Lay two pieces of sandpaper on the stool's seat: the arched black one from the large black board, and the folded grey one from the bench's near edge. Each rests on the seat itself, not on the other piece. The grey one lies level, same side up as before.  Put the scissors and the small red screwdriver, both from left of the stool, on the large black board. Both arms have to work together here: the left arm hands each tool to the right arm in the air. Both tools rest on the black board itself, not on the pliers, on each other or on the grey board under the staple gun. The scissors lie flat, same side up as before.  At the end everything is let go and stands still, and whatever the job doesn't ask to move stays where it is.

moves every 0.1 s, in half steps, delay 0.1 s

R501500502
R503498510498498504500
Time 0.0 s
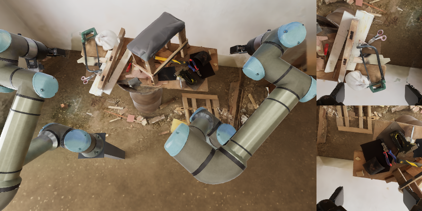C568 R602666391498587550400500495088 L374664382499586551400501495088

R506498522492494507500
R511496535490490510500
R514498548487488514500
R519500561485486518500
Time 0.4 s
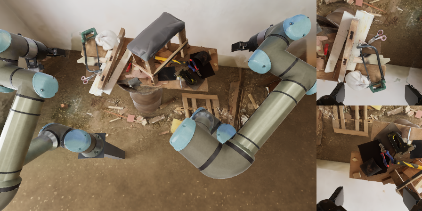C568 R603665396492589545401495491088 L374664382499586551400501495088

R521504573482482522500
R526512582480480525500
R527522591479480528500
R528534600478480529500
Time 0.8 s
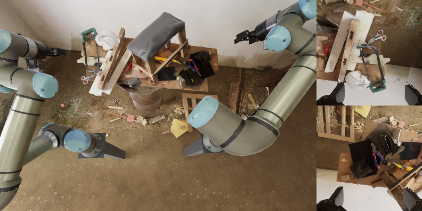C568 R608667409474591533404479482088 L374664382499586551400501495088

R528546609478480529500
R528560613477478532500
R526574617476478535500
R521590617475480537500
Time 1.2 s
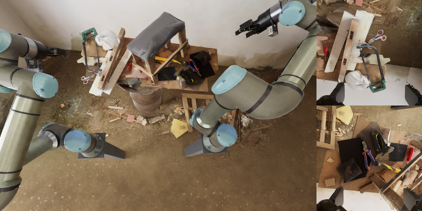C568 R613675429453587515413458474088 L374664382499586551400501495088

R516606616477482536500
R510620610477484536500
R503632602477484536500
R497640594477486536500
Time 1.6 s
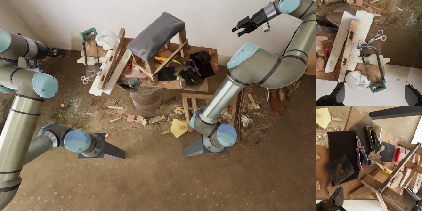C568 R616695449434575496429435473088 L374664382499586551400501495088

R490646582479488535500
R484646572480490533500
R478646559481492532500
R474640547482492529500
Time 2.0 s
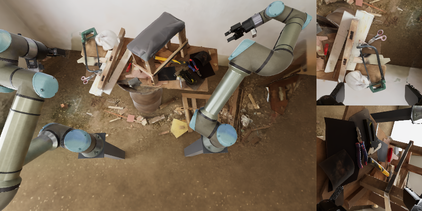C568 R614721464420557482447418479088 L374664382499586551400501495088

R473632537484494525500
R472620528485496522500
R473604518488498519500
R476584511490498515500
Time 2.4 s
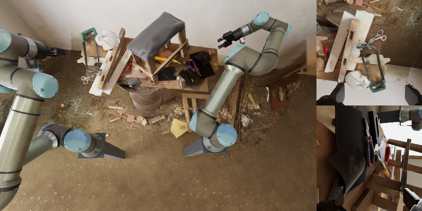C568 R609745471413541474461409486088 L374664382499586551400501495088

R482562508493498511500
R489538504497498506500
R494518501
R497506499
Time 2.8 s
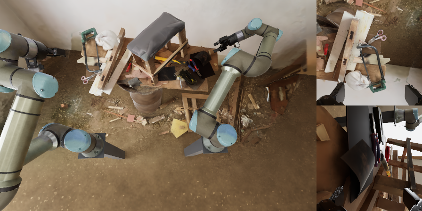C568 R606755472410534471468406489088 L374664382499586551400501495088

hold
hold
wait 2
R496512498500500500460
R494522497500500500460
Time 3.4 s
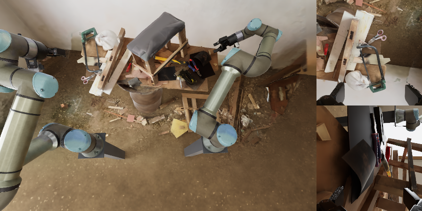C568 R606756472411534471468406489086 L374664382499586551400501495088

R495518496500502500463
R495512499500502500468
R495514499500500500483
R494518497500500500489
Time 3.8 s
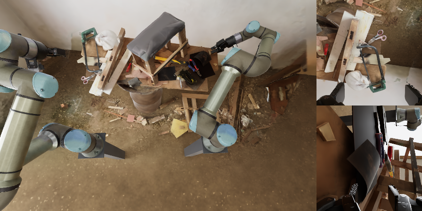C568 R605759471410534472468406489043 L374664382499586551400501495088

R489520497
R480514493
R475504493
R470498492
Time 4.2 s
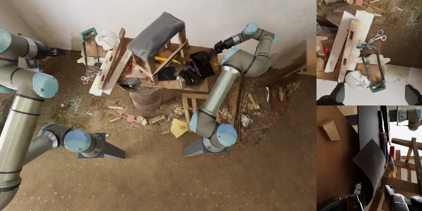C568 R602762470410534472468406489038 L374664382499586551400501495088

R470496492
R479496496
R481496495
R481498495
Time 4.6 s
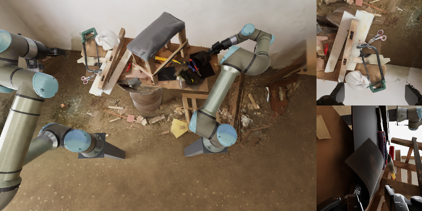C568 R598762469410534472468406489038 L374664382499586551400501495088

R477496492
R481496495
R485496497
R487498498
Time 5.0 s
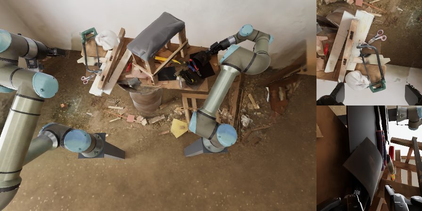C568 R594762467410534472468406489038 L374664382499586551400501495088

R490496499
R490496499
R493496500
hold
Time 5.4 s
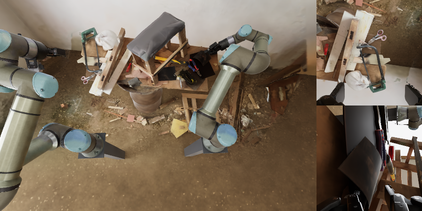C568 R592762467410534472468406489038 L374664382499586551400501495088

R500502500500500500463
R501506502500500500463
R500506500500500500466
R500504500500500500481
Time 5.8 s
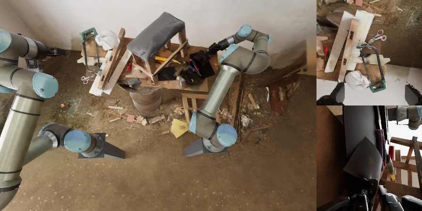C568 R592763467410534472468406489015 L374664382499586551400501495088

R500502500500500500491
R501500502500500500491
R501488502500500500491
R500478500
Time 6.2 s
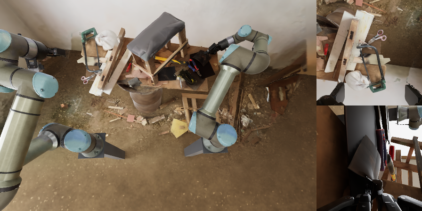C568 R592763467410534472468406489010 L374664382499586551400501495088

R500470500
R500466500
R500466500
R500466500
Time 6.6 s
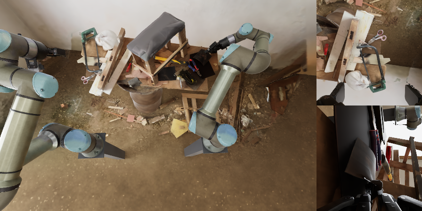C568 R592758467410534472468406490010 L374664382499586551400501495088

R501466502
R501466502
R501478502
R500488500
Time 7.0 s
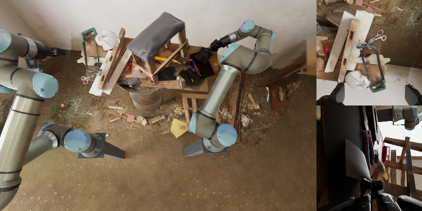C568 R592753467410534471468406490010 L374664382499586551400501495088

hold
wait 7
R499496503499502498491
R499486505499504494491
R494470510498510489491
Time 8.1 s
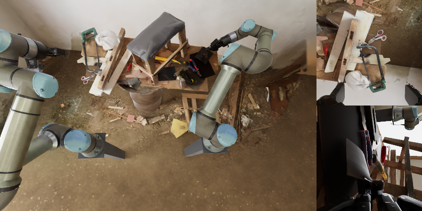C568 R592752467410534472467406490010 L374664382499586551400501495088

R490450515499516487491
R487432517500522484491
R482416517499526482491
R477404513498530480491
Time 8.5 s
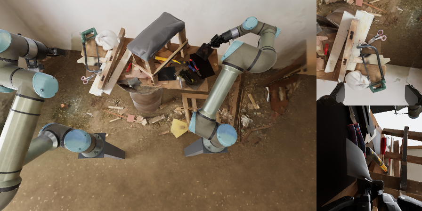C568 R590742470411542481458409494010 L374664382499586551400501495088

R473392509499534482491
R469382502500538484491
R462374494502540487491
R456370484502540492491
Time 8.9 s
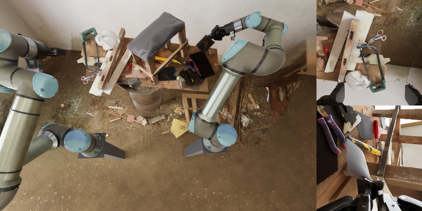C568 R585722471415552501448415505010 L374664382499586551400501495088

R452368472504538495491
R449372460504538500491
R447378452506536503491
R445388444506532506491
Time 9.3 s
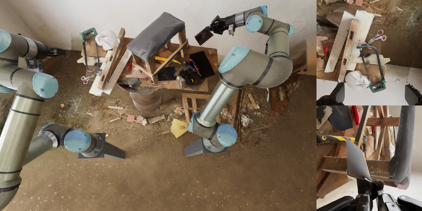C568 R576698465419554523448416516010 L374664382499586551400501495088

R445400441507528508491
R449412439505524509491
R454428444505520509491
R462442450502514508491
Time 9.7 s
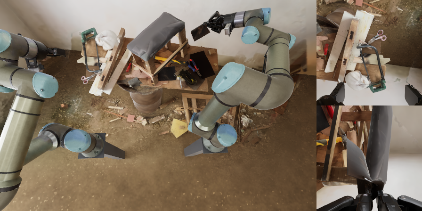C568 R566680454422549539456413521010 L374664382499586551400501495088

R471460461502510508491
R483476478503506505491
R492490491
hold
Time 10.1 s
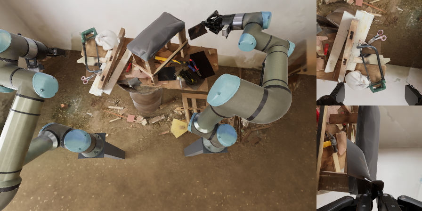C568 R561673448423545544460411522010 L374664382499586551400501495088

hold
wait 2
R493502508
R474502531496500498491
R441504562495498496491
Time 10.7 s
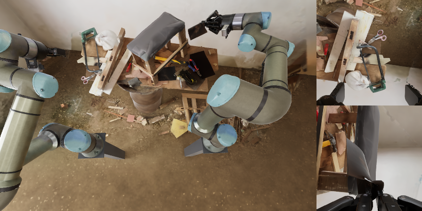C568 R560673449423545545461411522010 L374664382499586551400501495088

R407506586496498493491
R377510599
R356510602
R343512593501500502491
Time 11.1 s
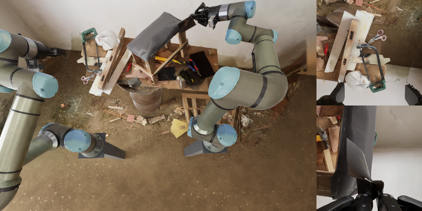C568 R543674464424549543457413523010 L374664382499586551400501495088

R345510576502502503491
R367510554501502506491
R412506532
R460506514
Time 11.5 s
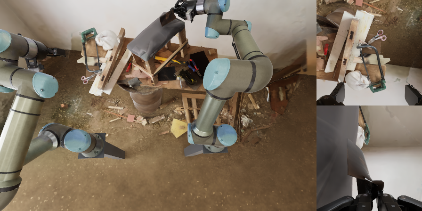C568 R517675477423546544460411523010 L374664382499586551400501495088

R491502505
hold
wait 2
R504514500
R507524496
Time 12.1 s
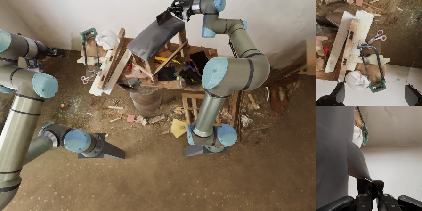C568 R514676478423546544460411523010 L374664382499586551400501495088

R507520496
R509520495
R510524497
R510522497
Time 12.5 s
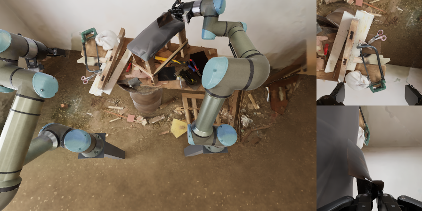C568 R515679477423546544460411523010 L374664382499586551400501495088

R507520496
R509524495
R507520496
R506520499
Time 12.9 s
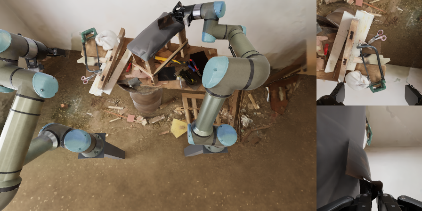C568 R516683476423546544460411523010 L374664382499586551400501495088

R503522498
R505526497
R503522498
R504516500
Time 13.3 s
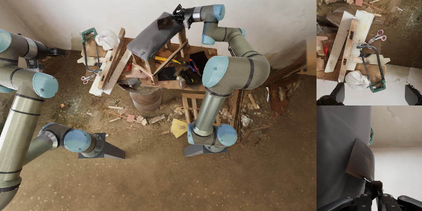C568 R517687476423546544460411523010 L374664382499586551400501495088

R503514501
R503512501
R502514499
R502508499501500502529
